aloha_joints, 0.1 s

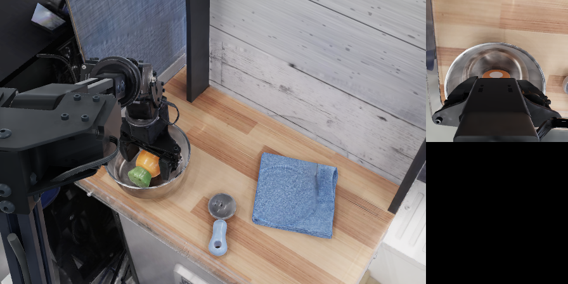R joints 31 20 19 4 46 22, 287 161 33, 0 0 -100, 9 -100 0, 51. Camera 2 -150 625, 48 35 -80, 59 -81 0
[0.536, 0.345, 0.336, 0.064, 0.800, 0.390, 0.98]

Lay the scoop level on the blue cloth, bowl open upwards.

[0.536, 0.323, 0.321, 0.060, 0.840, 0.382, 1.00]
